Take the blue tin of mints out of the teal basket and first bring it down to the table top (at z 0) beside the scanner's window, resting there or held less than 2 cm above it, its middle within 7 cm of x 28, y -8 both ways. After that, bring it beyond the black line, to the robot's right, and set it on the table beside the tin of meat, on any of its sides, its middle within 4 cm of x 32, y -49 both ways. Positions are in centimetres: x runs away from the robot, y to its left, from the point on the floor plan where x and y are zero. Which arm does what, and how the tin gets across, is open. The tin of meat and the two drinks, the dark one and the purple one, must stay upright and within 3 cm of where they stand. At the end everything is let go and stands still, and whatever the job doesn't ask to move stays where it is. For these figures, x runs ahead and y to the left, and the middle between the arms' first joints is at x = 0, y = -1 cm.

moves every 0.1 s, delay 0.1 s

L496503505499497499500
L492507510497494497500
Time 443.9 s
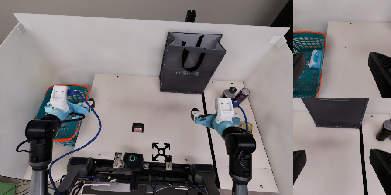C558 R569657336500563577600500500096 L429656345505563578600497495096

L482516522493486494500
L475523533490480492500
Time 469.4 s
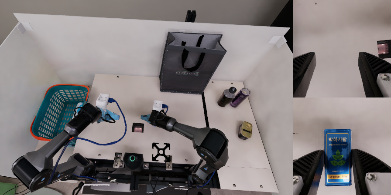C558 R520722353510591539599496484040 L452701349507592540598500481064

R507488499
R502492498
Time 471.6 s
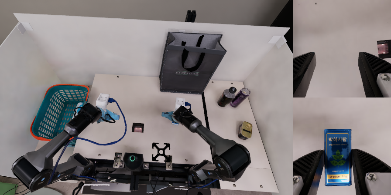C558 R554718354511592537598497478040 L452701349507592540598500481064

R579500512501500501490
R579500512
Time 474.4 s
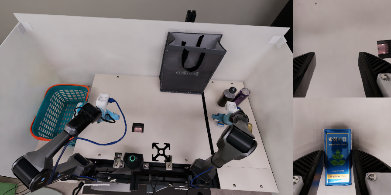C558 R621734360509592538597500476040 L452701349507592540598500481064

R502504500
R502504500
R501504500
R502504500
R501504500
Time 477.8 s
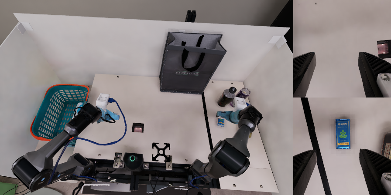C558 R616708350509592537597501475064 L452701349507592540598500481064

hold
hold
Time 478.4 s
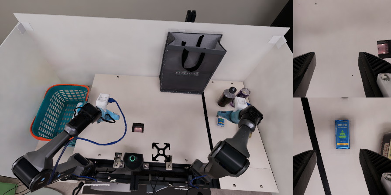C558 R616707350510592537597500474064 L452701349507592540598500481064

hold
hold
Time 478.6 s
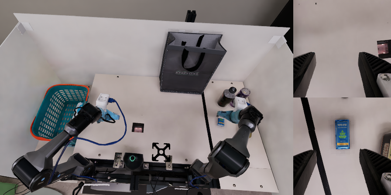C558 R616707350510592537597500474064 L452701349507592540598500481064

hold
hold
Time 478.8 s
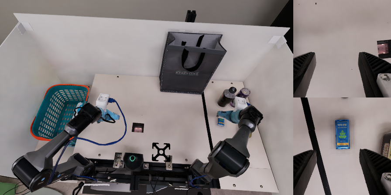C558 R616707350510592537597500474064 L452701349507592540598500481064

hold
hold
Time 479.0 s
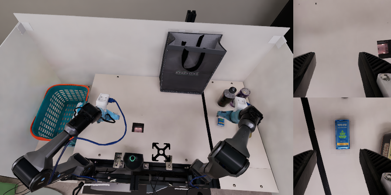C558 R616707350510592537597500474064 L452701349507592540598500481064

hold
hold
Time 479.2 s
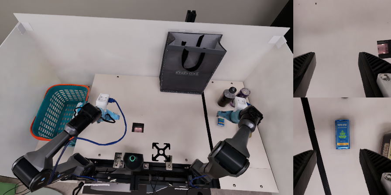C558 R616707350510592537597500474064 L452701349507592540598500481064

done
